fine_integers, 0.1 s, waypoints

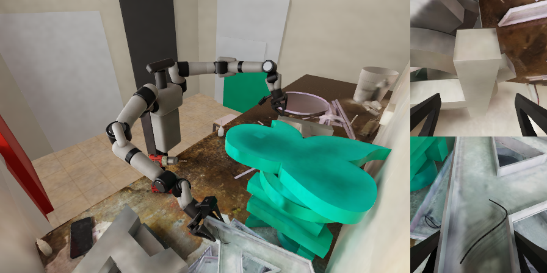R 610 -410 151, 87 8 -49, 10 -100 2, 68. L 589 311 296, 47 9 -88, -14 99 3, 78. Camera 793 -752 804, -47 68 -56, 83 56 0
61013,-41050,15050,-26805,-1462,-15683,6848,58916,31116,29617,-1712,26388,892,7760

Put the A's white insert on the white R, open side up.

61307,-40489,14499,-26862,-1753,-15599,2736,58864,31137,29569,-1717,26320,751,7848
